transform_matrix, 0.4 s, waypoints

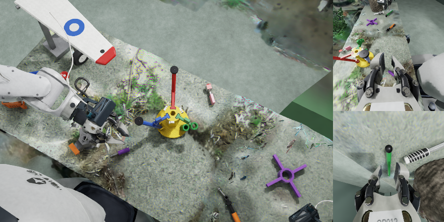R 313 -611 57, -5 -10 -99, 87 -49 1, 34. L 307 -12 154, 0 -94 -33, -100 0 -1, 17. Camera 176 -213 956, 30 17 -94, 48 -88 0
right matrix: 0.490 0.871 -0.047 0.313 0.865 -0.492 -0.096 -0.611 -0.107 0.006 -0.994 0.057; gripper: 0.034
left matrix: -0.007 -1.000 0.004 0.307 -0.331 -0.002 -0.944 -0.012 0.944 -0.008 -0.331 0.154; gripper: 0.017

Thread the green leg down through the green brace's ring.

right matrix: 0.483 0.874 -0.060 0.314 0.867 -0.486 -0.109 -0.616 -0.125 0.000 -0.992 0.054; gripper: 0.035
left matrix: 0.007 -1.000 0.014 0.351 -0.337 -0.016 -0.941 0.052 0.942 0.002 -0.337 0.094; gripper: 0.016
